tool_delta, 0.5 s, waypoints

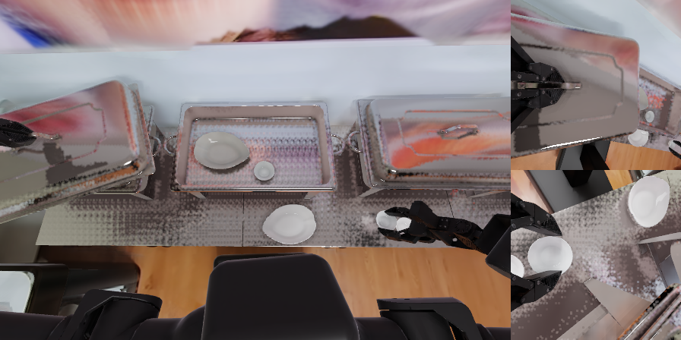R 433 835 103, -40 88 24, 51 0 86, 63. L -567 483 261, 45 88 16, 33 0 -95, 10. Camera 903, -3 94 33, 100 3 0

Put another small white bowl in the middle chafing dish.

R663449437500500500490 L500500500500500500490
